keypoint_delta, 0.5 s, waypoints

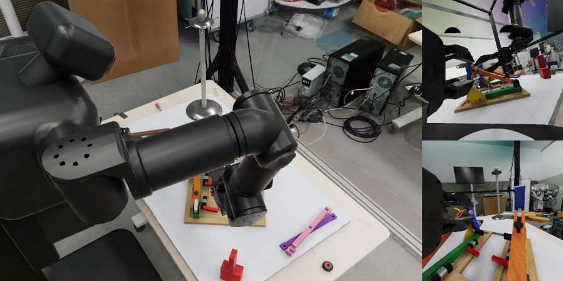R -12 836 800, -33 21 92, 1 98 -22, 32. L -92 842 812, 100 4 -4, -3 97 26, 59. Camera 977, 0 70 72, 100 0 0

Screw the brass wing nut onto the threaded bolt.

R501501499502498501502506498 L500495498498490433502506569
